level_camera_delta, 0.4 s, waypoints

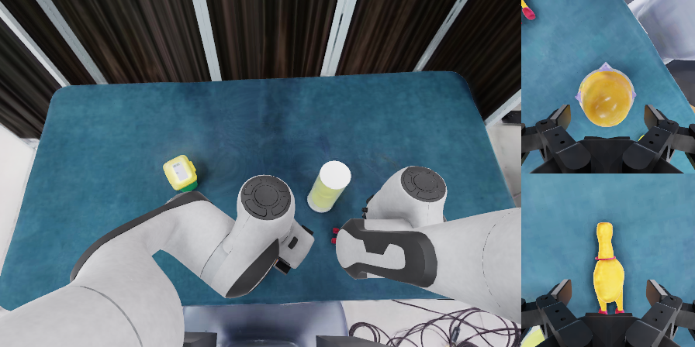R 249 812 185, 0 100 -2, -16 -2 -99, 85. L -5 743 144, -2 100 -1, -58 -1 -82, 85. Camera 871, -2 92 40, 100 2 0

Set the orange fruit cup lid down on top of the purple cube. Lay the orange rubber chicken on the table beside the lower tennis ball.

R501428496502500500501 L501443500501501498501
